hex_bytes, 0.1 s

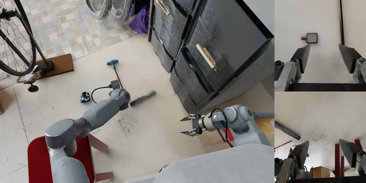R 227 952 195, -54 84 5, -8 1 -100, 59. L -133 1136 457, -16 87 46, 95 1 32, 54. Camera 1194, 0 93 38, 100 0 0

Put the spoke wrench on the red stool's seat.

8008008008008008006977DD7CE8387CE7B3826644
